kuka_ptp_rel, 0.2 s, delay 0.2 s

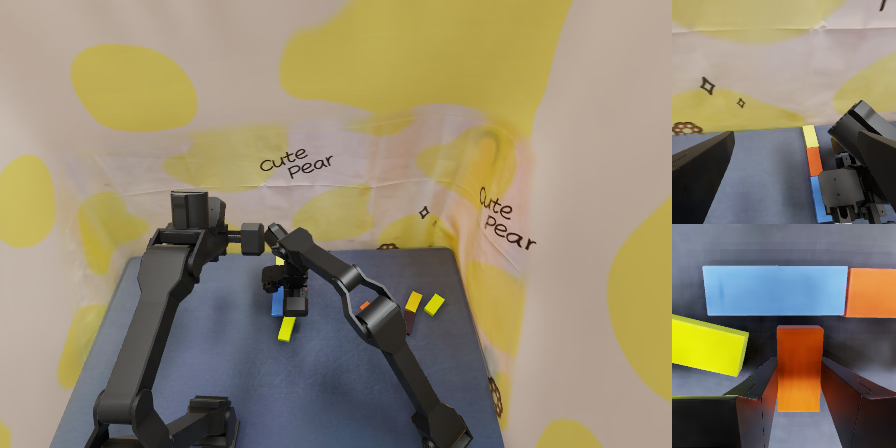R joints 44 138 114 -62 -5 -52, 340 112 19, 0 12 -99, 99 11 1, 23. L joints 0 69 73 -45 0 -1, 344 231 288, 76 0 -65, 1 -100 0, 86. Camera -98 -28 877, 63 4 -78, 5 -100 -1

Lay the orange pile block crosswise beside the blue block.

R: PTP_REL {A1 0.04, A2 0.02, A3 0.08, A4 -0.10, A5 0.08, A6 0.24}
R: GRIP(15.7)
